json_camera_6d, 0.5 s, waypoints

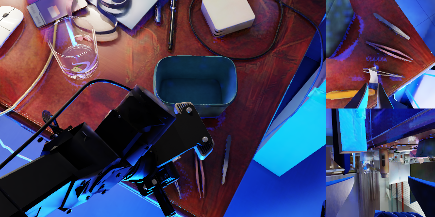R 274 143 587, -1 -80 60, -100 -4 -7, 88. L 0 82 649, 38 14 92, 44 84 -31, 12. Camera 689, 4 -36 -93
{"right": {"position": [0.274, 0.143, 0.587], "rotation": [-0.079, 0.598, 0.798, -0.997, -0.037, -0.071], "gripper": 0.088}, "left": {"position": [0.000, 0.082, 0.649], "rotation": [0.815, -0.519, -0.256, 0.440, 0.843, -0.311], "gripper": 0.012}}

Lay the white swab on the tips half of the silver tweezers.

{"right": {"position": [0.274, 0.143, 0.587], "rotation": [-0.079, 0.598, 0.798, -0.997, -0.037, -0.071], "gripper": 0.088}, "left": {"position": [0.001, 0.084, 0.656], "rotation": [0.829, -0.492, -0.267, 0.407, 0.857, -0.317], "gripper": 0.008}}
